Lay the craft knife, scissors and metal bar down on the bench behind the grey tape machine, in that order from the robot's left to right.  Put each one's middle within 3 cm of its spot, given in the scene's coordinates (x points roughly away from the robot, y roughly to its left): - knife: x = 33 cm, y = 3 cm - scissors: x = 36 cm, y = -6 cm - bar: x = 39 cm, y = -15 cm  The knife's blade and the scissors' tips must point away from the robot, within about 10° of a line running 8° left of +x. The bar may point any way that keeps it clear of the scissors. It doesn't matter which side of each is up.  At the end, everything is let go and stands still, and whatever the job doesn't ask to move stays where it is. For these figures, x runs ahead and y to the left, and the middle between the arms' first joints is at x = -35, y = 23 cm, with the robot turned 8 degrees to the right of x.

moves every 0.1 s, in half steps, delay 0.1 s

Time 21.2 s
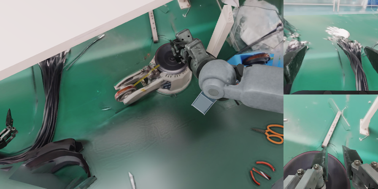C570 R528750389468562572581478555025e636686305 L390737324489528595599497513089e423747171

R533496465497492501500
R541500452496488499500
R555500449496488499500
R534500467498492499500
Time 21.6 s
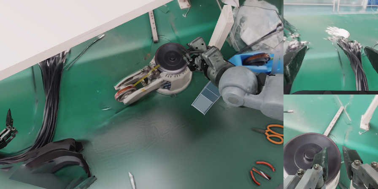C570 R535750381464563568577479560025e644684293 L390737324489528595599497513089e423747171

R538506468498492499500
R542512455496488499500
R559518450494490498500
R536512468496494499500
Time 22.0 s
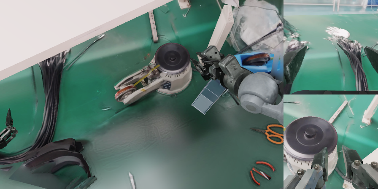C570 R543752373458565564571480567025e651683279 L390737324489528595599497513089e423747171

R537514470494494498500
R541520459494488498500
R559524456495488496500e516468425
R539516471495494496500e508470456
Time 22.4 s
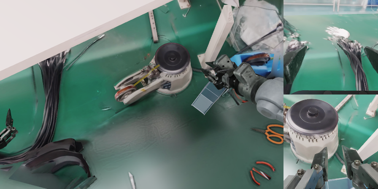C570 R552755364453567557565482574025e655681265 L390737324489528595599497513089e423747171

R541520471495494496500
R542522461494488498500
R560530459493490496500
R542520476495496496500
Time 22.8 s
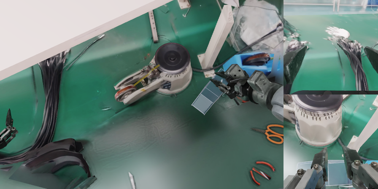C570 R560760357451570551558483580025e656675255 L390737324489528595599497513089e423747171

R540520473495496496500e498468474
R544524462494488498500e495462469
R562534459491488495500
R543522478495496496500
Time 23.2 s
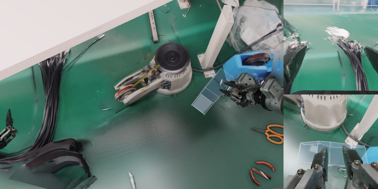C570 R568764350449574544552485584025e656670249 L390737324489528595599497513089e423747171

R539522477495496496500
R544526464493490496500
R560532459491490495500
R540522475495494496500
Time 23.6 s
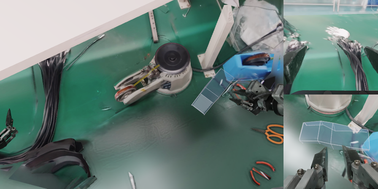C570 R576769343448576538546488588025e655666245 L390737324489528595599497513089e423747171

R542522476495494496500e495476496
R544526464493488496500e494472498
R561534461492490493500
R539520477495494496500
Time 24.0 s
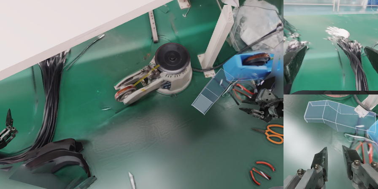C570 R583773337447579532540490591025e654662243 L390737324489528595599497513089e423747171

R540522475493494496500
R544526464492490497500
R552530463491490495500
R551530466491492495500
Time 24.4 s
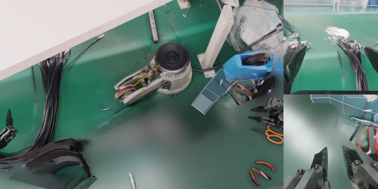C570 R593779330448582523532494595025e654660243 L390737324489528595599497513089e423747171

R540524473495492496500
R535520476495494496500e496486513
R525514481494496498500e498486514
R520512485496496499500
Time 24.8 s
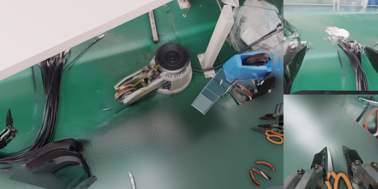C570 R600783324448584517528498596025e653658244 L390737324489528595599497513089e423747171

R514510490498496499500
R512510489496496499500
R511510491
R511508493498496499500
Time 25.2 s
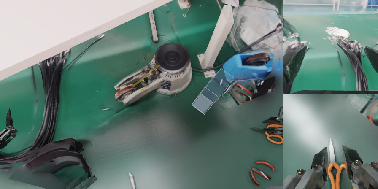C570 R602784323448584515526499597025e653657245 L390737324489528595599497513089e423747171

R511508491
R509508492
R507506492498498499500
R503504497
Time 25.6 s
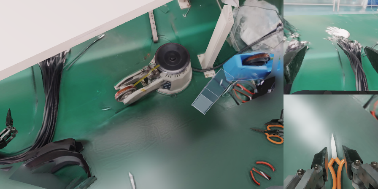C570 R604786321449585513524500597025e653657246 L390737324489528595599497513089e423747171

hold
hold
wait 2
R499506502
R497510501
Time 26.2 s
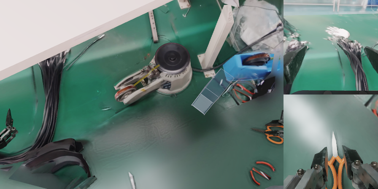C570 R604786321449585512523500597025e653658246 L390737324489528595599497513089e423747171

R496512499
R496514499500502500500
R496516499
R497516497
